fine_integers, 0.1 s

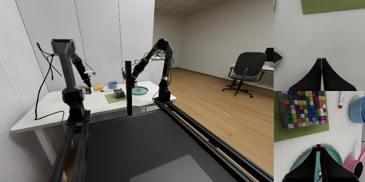R 271 -94 109, 53 28 -80, 84 -5 54, 6. L 315 238 135, -1 -26 -97, -100 -5 3, 0. Camera -613 165 442, 85 -34 -39, -37 -93 0
27134,-9376,10879,19473,20154,8931,609,31546,23806,13458,21269,-20157,2541,0

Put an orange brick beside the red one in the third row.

27260,-4754,11375,18472,19882,8820,332,31553,23797,13474,21254,-20184,2551,0
